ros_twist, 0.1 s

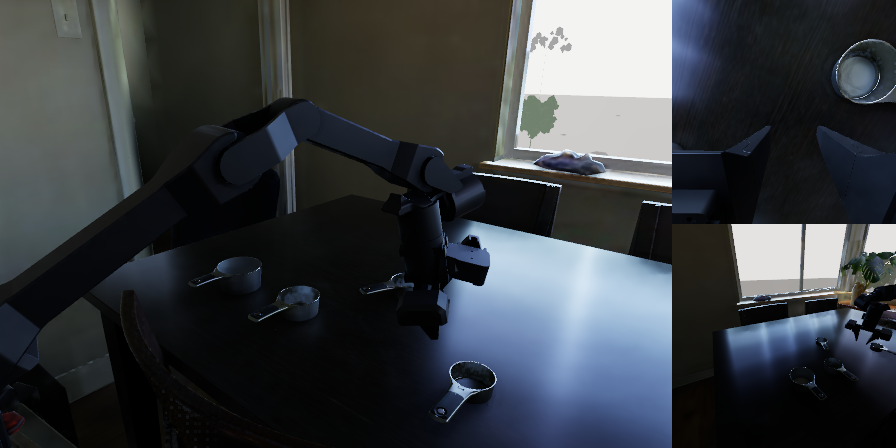R 522 -157 55, 17 -13 -98, -91 -41 -10, 42. Camera -13 -424 405, 72 62 -32, 65 -76 0

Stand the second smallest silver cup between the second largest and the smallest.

twist: {linear: {x: 0.217, y: 0.381, z: 0.022}, angular: {x: -0.62, y: -0.61, z: 1.56}}
gripper: {position: 0.042}
